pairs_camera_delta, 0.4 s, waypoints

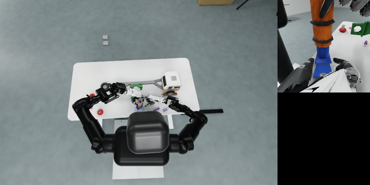R 42 97 1159, -85 52 7, -48 -82 30, 41, tips -17 114 200, -17 171 214, -29 117 165, -49 121 160, -70 124 156. L 9 86 1067, 32 83 45, 87 -45 21, 39, tips 19 100 206, 21 170 209, 30 114 158, 51 119 153, 72 125 149. Camera 1207, 1 -35 -94

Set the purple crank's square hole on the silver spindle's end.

R: position x=+0 y=+0 z=+0 grip=+6 thumb thumb_x=+0 thumb_y=+1 thumb_z=+0 index index_x=+0 index_y=+0 index_z=+0 | L: position x=+0 y=+4 z=+10 rotation rx=+0.1 ry=-0.2 rz=+0.0 grip=-39 thumb thumb_x=+0 thumb_y=+0 thumb_z=+0 index index_x=+0 index_y=+0 index_z=+0 middle middle_x=+0 middle_y=+0 middle_z=+0
